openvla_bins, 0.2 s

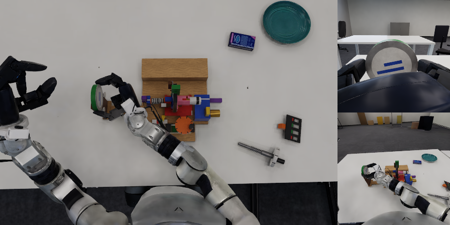R -204 -46 701, -100 -2 -9, 0 -98 21, 75, tips -23 36 119, -26 126 120, -53 46 56. L -235 -75 471, 80 -52 28, -17 -65 -74, 24, tips 7 67 123, 13 106 121, 51 52 62. Camera 832, 0 -22 -98

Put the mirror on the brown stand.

128 128 130 128 128 128 163 128 128 128 128 128 128 128 128 128 128 128 128 128 128 128 79 128 128 128 128 128 128 128 128 128
